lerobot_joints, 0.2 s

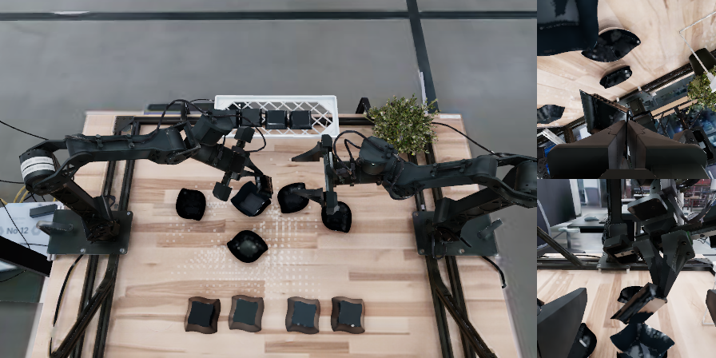R joints -20 76 28 45 -21 -1, 81 -57 220, -1 99 -11, 100 1 0, 79. L joints 25 89 56 -6 25 46, 109 36 173, -11 -81 -57, 86 -36 36, 2. Camera -303 10 1049, 41 0 -91, 0 -100 0
{"right_j1.pos": -20.0, "right_j2.pos": 76.0, "right_j3.pos": 28.3, "right_j4.pos": 44.8, "right_j5.pos": -21.1, "right_j6.pos": -1.0, "right_grip.pos": 100, "left_j1.pos": 24.7, "left_j2.pos": 89.2, "left_j3.pos": 56.1, "left_j4.pos": -6.4, "left_j5.pos": 25.4, "left_j6.pos": 46.3, "left_grip.pos": 2}

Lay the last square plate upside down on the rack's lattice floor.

{"right_j1.pos": -20.0, "right_j2.pos": 76.0, "right_j3.pos": 28.3, "right_j4.pos": 44.8, "right_j5.pos": -21.1, "right_j6.pos": -1.0, "right_grip.pos": 100, "left_j1.pos": 25.1, "left_j2.pos": 88.2, "left_j3.pos": 51.7, "left_j4.pos": 7.0, "left_j5.pos": 29.8, "left_j6.pos": 60.5, "left_grip.pos": 0}
